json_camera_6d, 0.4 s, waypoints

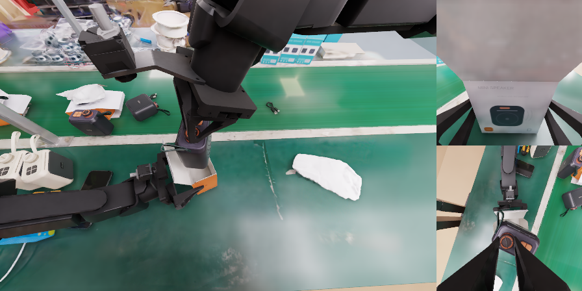R -39 -23 214, -40 59 70, -36 -81 47, 25. L -68 69 377, 91 -35 21, 41 79 -46, 98. Base. Camera 425, 0 -50 -87
{"right": {"position": [-0.039, -0.023, 0.214], "rotation": [-0.843, 0.063, -0.534, -0.359, -0.806, 0.472], "gripper": 0.025}, "left": {"position": [-0.068, 0.069, 0.377], "rotation": [0.003, -0.508, -0.862, 0.409, 0.787, -0.462], "gripper": 0.098}, "base": [0.000, 0.000, 0.000]}

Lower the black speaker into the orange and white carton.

{"right": {"position": [-0.037, -0.018, 0.223], "rotation": [-0.843, 0.063, -0.534, -0.359, -0.806, 0.472], "gripper": 0.007}, "left": {"position": [-0.068, 0.069, 0.377], "rotation": [0.008, -0.510, -0.860, 0.411, 0.786, -0.462], "gripper": 0.094}, "base": [0.000, 0.000, 0.000]}
